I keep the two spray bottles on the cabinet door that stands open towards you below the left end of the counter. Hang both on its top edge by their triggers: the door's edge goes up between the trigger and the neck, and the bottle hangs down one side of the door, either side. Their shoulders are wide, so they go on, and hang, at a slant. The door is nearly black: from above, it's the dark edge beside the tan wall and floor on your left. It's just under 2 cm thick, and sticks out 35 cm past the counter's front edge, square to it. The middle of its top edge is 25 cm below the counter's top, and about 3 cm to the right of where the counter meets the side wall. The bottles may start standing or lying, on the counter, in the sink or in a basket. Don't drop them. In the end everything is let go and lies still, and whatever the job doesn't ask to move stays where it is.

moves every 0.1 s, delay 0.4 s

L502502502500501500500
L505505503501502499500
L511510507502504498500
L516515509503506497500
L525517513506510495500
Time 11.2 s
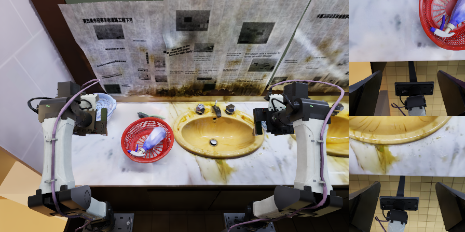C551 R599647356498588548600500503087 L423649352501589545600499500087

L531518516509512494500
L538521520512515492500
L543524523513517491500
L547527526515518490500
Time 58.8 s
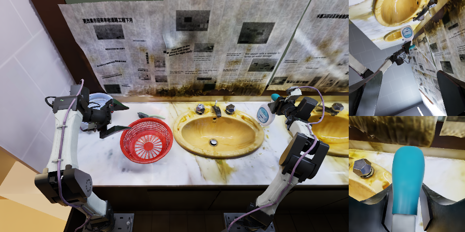C551 R640669424481519596598502519035 L456642366564569535482469593086

R424427483515478491490
R423428481515478492490
R424430479515478492490
R425432477515478493490
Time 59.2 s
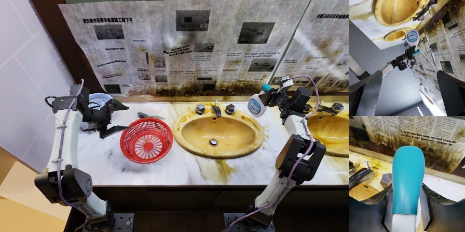C551 R621654425465512593593496536035 L456642366564569535482469593086

R426436474515479493490
R427438471515479494490
R428442469515479494490
R429444467514479495490
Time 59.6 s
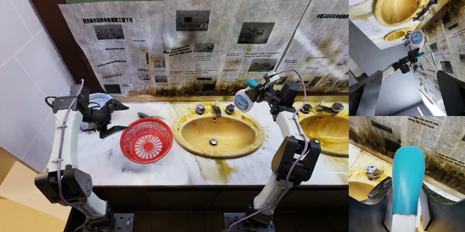C551 R602648425450510586586493551035 L456642366564569535482469593086

R431446465514479495490
R431447462514479496490
R433449459514480496490
R434451457514480497490
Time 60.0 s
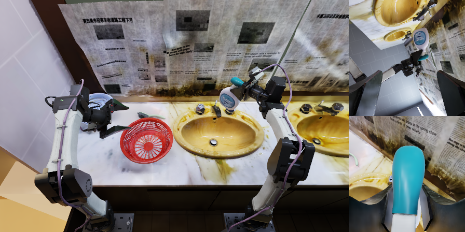C551 R577643423433508574573490567035 L456642366564569535482469593086

R436452455514480497490
R438454454514481498490
R440456452514481498490
R441457451514481499490
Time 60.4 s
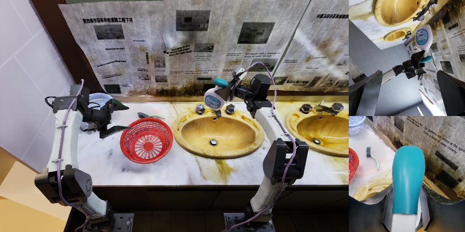C551 R558641418422507562561489578035 L456642366564569535482469593086

R443458450513481499490
R444460449513481500490
R446462449512481500490
R446463450512481501490
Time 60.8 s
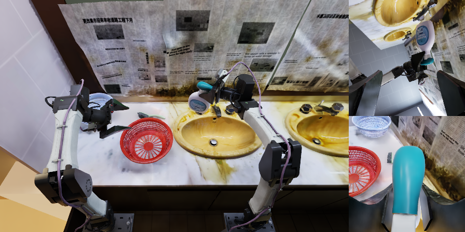C551 R534640409412508546545486588035 L456642366564569535482469593086

R447466451512481501490
R447471453511481501490
R447481456509481501490
R447491460507482501490
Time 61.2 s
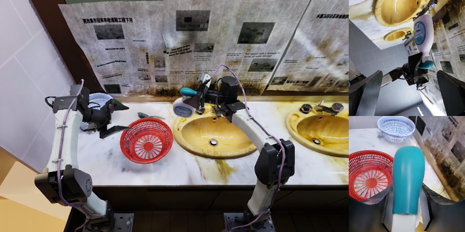C551 R515640398405508530529485595035 L456642366564569535482469593086

R450499466506483500490
R454500469505484501490
R460492474507486502490
R466485476508487503490
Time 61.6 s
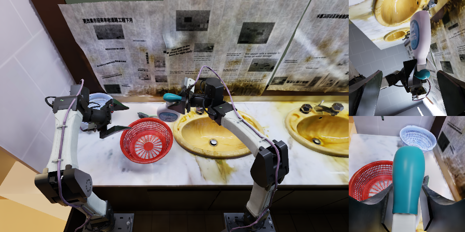C551 R498637387402507516514481597035 L456642366564569535482469593086

R472478479509489505490
R477476480509490505490
R484476483508492505490
R488475486508493505490
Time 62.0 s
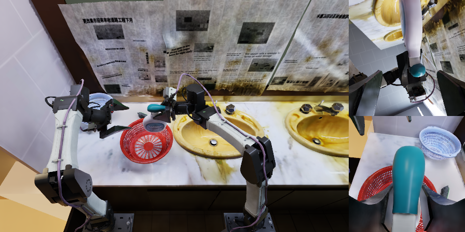C551 R480646378401511500499485599035 L456642366564569535482469593086

R495474489508494505490
R499473491508495505490
R501474491508495505490
R501474491507495505490
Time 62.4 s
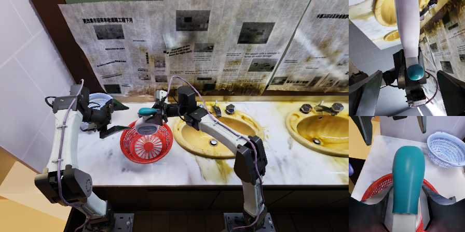C551 R472647374401510495493484598035 L456642366564569535482469593086

R501474491507495505490
R501474491507495505490
R501476492507496504490
R501481494506497504490
R501486495505498503490
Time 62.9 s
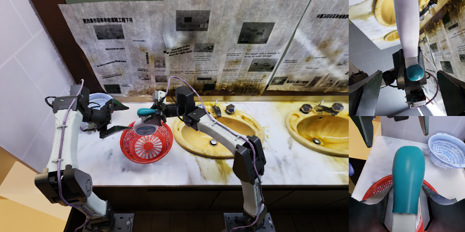C551 R471647374401510494492484598035 L456642366564569535482469593086

R501489496503499502490
R502490497503500501490
R502491498
R502491498
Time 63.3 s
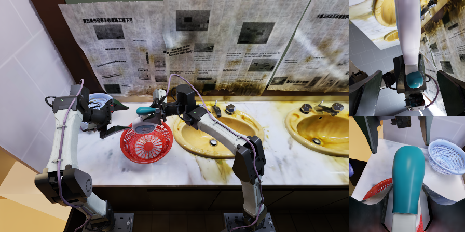C551 R470644373401508490489480597035 L456642366564569535482469593086

R501491498
R501492498
R502493498
R502495499
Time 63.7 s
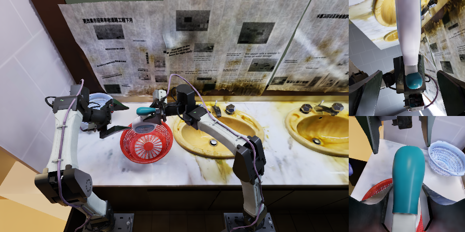C551 R470643372401507489488478597035 L456642366564569535482469593086

hold
R500503501
R500505501
R500505501
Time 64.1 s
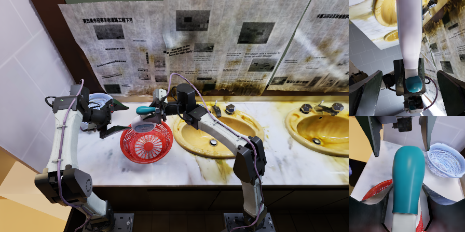C551 R471641372401506489488476596035 L456642366564569535482469593086

R500506502
R500505501
R500505501
R500504502
R500504502
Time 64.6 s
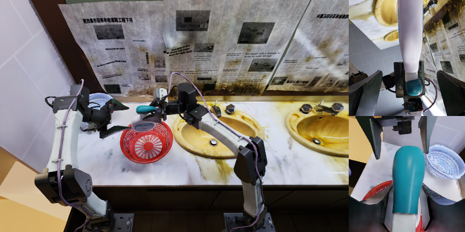C551 R471640371401506489488476596035 L456642366564569535482469593086

R500504502
R500503502
R500503502
R500503501 L505509503500501500500
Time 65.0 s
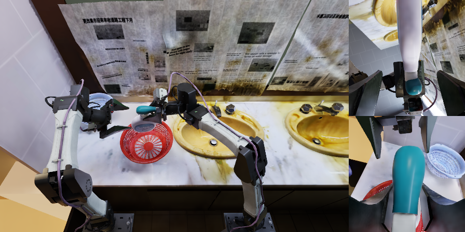C551 R471640371401506489488476596035 L456642366564569535482469593086

R500503501 L509518506
R500503501 L514526509500502499500
R500503501 L515527512
R500503501 L515520513504501500500
R500503501 L515514513505501500500
R500503501 L511507510506500500500
R500503501 L509506509505499500500
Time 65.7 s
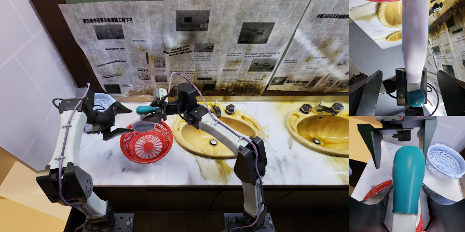C551 R471640371401506489488476596035 L459649367565569531484473595086

R500503501 L508506508504499500500
R500502501 L509504506504499500500
R500503501 L508503505504500500500
R500502500 L507503504503499500500
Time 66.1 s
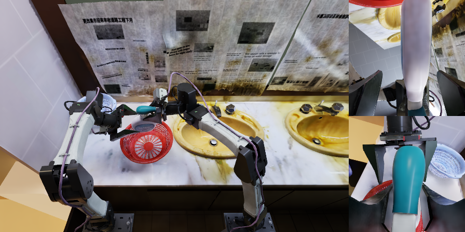C551 R471640371401506489488476596035 L463655369566569530485473595086

R500502500 L506502504503499500500
R499502500 L506503503
R500502500 L506502503
R500502500 L505502502
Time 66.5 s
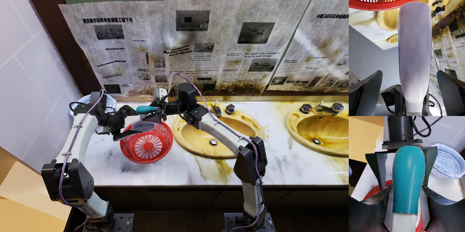C551 R471640371401506489488476596035 L465657371566569531485472595086

R500502500 L504500502503500500500
L503500501
L502499501503500500476
L502499500502500500476
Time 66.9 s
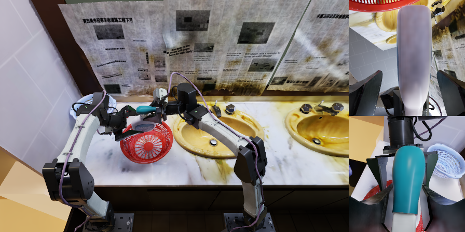C551 R471640371401506489488477596035 L467659372566569531484472595086

L502500499502500500485
L502500499
L502499499
L501496499
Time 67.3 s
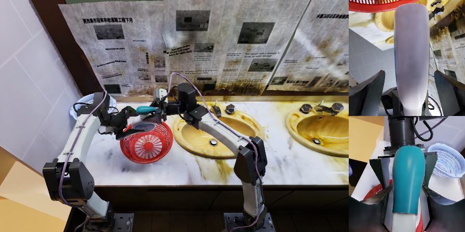C551 R471641371401507489488477597035 L467659373566568532484471594070

L500495499502500500460
L500497499501500500460
L501499498500501500460
R500499502 L501499497500501500460
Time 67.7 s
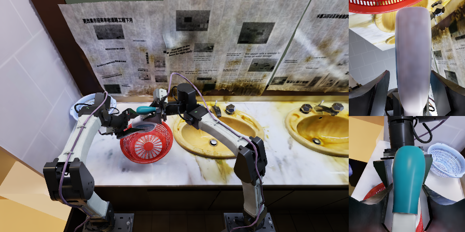C551 R471641371401507489488477597035 L467660373566568532484471594063

L501499497500501500460
L501500497500501500460
L501500497
L501500497
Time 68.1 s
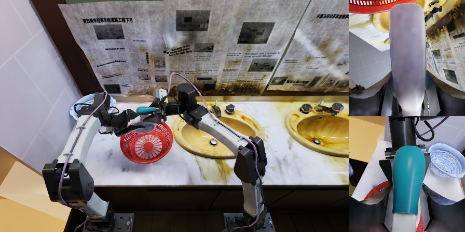C551 R471641371401507489487477597035 L467659374565568534484469594046

L501500498
L501500498
L501500498
L501500498
L501499498
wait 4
R499499501500501501526
R499499501500501501526
R500499501500501501523
R501506498497499498500 L500495503
R501506498496499498500 L500494504
R501506497497499498500 L500495504
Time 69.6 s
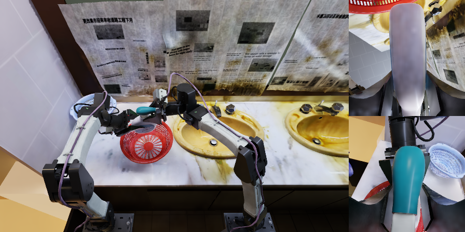C551 R471640371401506489488476596047 L467660373565569533484470594046

R501506497497499498500 L500495504
R504506497497499498528 L500495504
R507505498497499498528 L500495504
R514505498497499498517 L500495504
R519505497497499498500 L500495504
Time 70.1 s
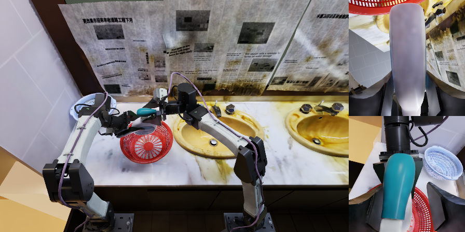C551 R470639372401505490489474596060 L467661372565569532485471594046

R526505499497499498500 L500495504
R527505499497498498500 L500495503
R529506497497496499500 L496494501501499500490
R530507494497495499500 L492493499501498500490
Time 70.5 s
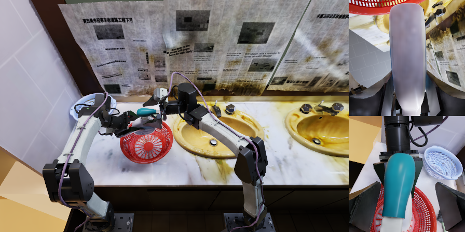C551 R472639372401505491490474596087 L467661372565569532485471594046

R528508493497494499500 L483490494502496502490
R525505492498494499500 L474488489502494504490
R519505491498494499500 L463485480501493507490
R514506490498494499500 L457487473500492509490
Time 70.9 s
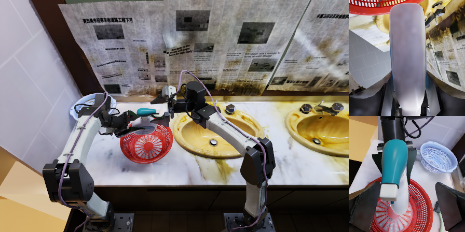C551 R479638374400505494493474596087 L467661372565569532485470594046

R508508490498494498500 L450489466499491511490
R505509491498495498500 L447490460498490513490
R504510492498495498500 L446495455497490514490
R503510492497495498500 L448499452495490514490
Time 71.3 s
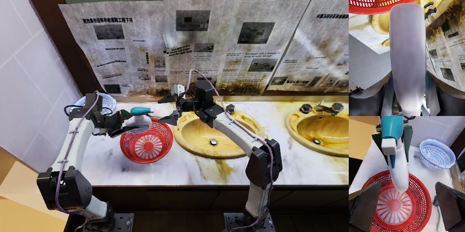C551 R487637375400505494493475597087 L460655370561569539480466592046

R504510492497495498500 L450510450492491513490
R504510492497496498500 L451519449490492513490
R503510493497497498500 L453528449488493512490
R502508495497498498500 L456535448486494511490
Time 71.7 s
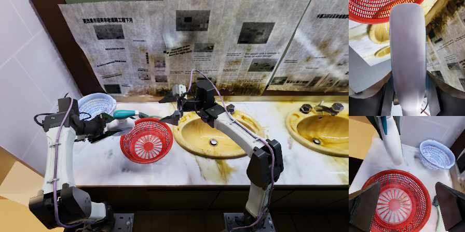C551 R488637375400504494493474596087 L445650361549572549472460587046

R501505497498498499500 L460543447483495509490
R501503498 L462547447482496507490
R501502500 L463547447481497505490
R500502500 L465545446482498504490
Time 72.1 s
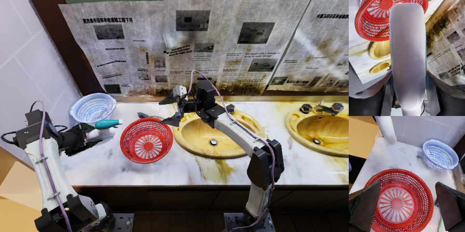C551 R489638374401505491490475596087 L428649348531577555465456582046

L466543445482500502490
L468543445481501500490
L468543446480503496490
L468544446480504494490
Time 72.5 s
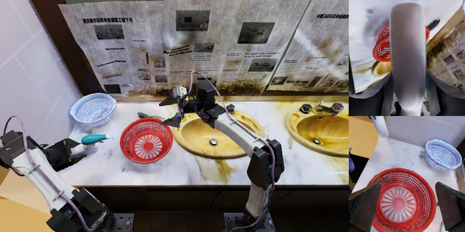C551 R489639373401505489488476596087 L410659333514585551459458581046

L467545448481505492490
L467544449483506492490
L465545453485508492490
L464545456486509492490
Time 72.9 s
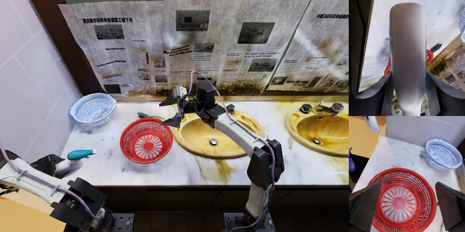C551 R489639373401506489488476596087 L396667319504590542457463582046

L463546461487510492490
L464546464488510493490
L466549467489510492490
L468551469489510491490
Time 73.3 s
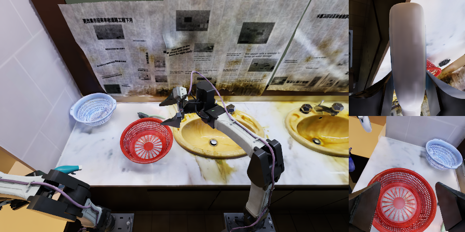C551 R489639373401506489488476596087 L382679307506594533457473586046

L469554472489510491490
L471556474490510491490
L473557475490510491490
L475558476490510491490
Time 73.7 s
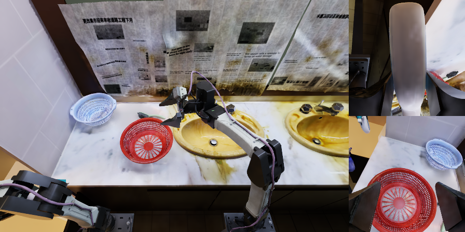C551 R489639373401506489488476596087 L366691300508596527462478590046

L477560477490510491490
L479561478490509491490
L482563478490509491490
L484564479490509491490
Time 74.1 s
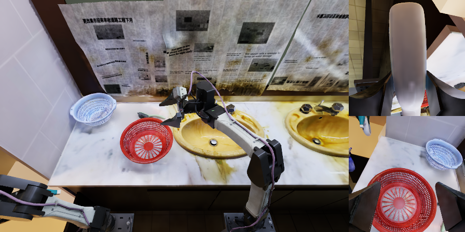C551 R489639373401506489488476596087 L352707296510597523469481593046

L487566479490510491490
L489567479489510491490
L493569480489510490490
L497571481489510490490
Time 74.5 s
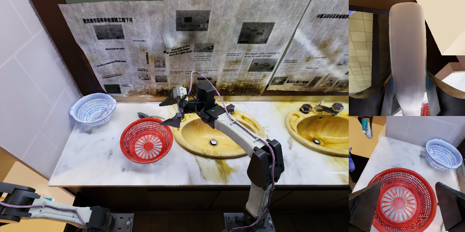C551 R489639373401506489488476596087 L340721294509598520475483595046

L503574482489510490490
L509576482489511489490
L517575484489511488490
L521574486489511487490
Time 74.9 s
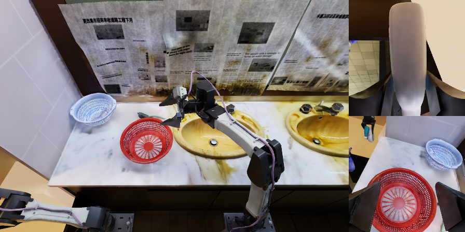C551 R489639373401506489488476596087 L326741292507598516483486597046

L528567488488511486490
L532561489488510486490
L536551488489509485490
L537545487489508486490
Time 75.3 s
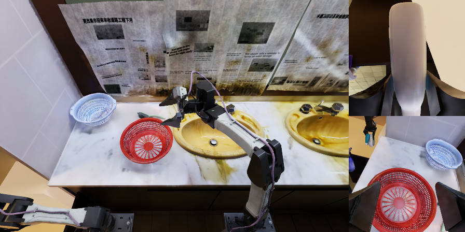C551 R489639373401506489488476596087 L320761290507599513489488599046

L536536486489507486490
L537530485489506486490
L536524485490505486490
L536519484490505486490
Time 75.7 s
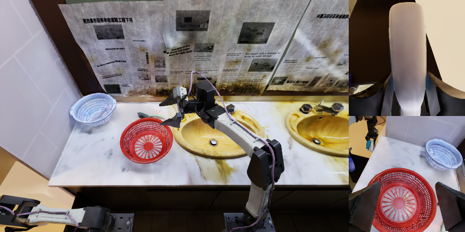C551 R489639373401506489488476596087 L320775292509599510495490599046

L536517483490504486490
L537517483490504486490
L538517484490504485490
L538517484491504485490
